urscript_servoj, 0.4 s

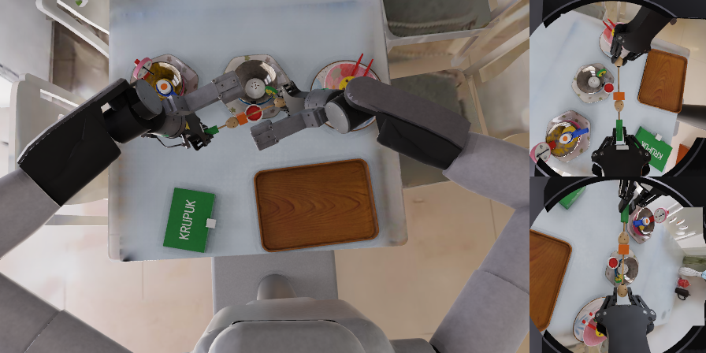R joints 90 40 -99 -99 15 27 44, 496 -31 193, 38 38 -84, 80 33 51, 24. L joints -107 50 116 -102 -64 51 -36, 436 143 191, 11 -29 -95, -94 -34 0, 15. Camera 201 25 1012, 15 -1 -99, -6 -100 0
servoj([1.5698, 0.7058, -1.7227, -1.7363, 0.2636, 0.4792, 0.7623]) # right
rq_move(167) # right
servoj([-1.8734, 0.8799, 2.0204, -1.7782, -1.1212, 0.8860, -0.6267]) # left
rq_move(201) # left

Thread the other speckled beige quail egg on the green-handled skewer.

servoj([1.5663, 0.6620, -1.7208, -1.7425, 0.2707, 0.5244, 0.7507]) # right
rq_move(255) # right
rq_move(255) # left
